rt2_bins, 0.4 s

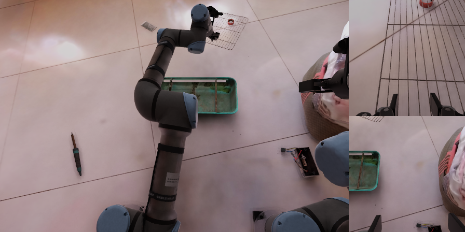R 369 -338 429, 47 1 -88, -2 -100 -2, 88. L 955 -60 102, 46 -17 -87, -39 -92 -2, 46. Camera 10 3 962, 46 11 -88, 4 -99 -11

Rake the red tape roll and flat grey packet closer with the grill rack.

0 128 128 128 128 128 128 0 48 166 179 146 165 130 240
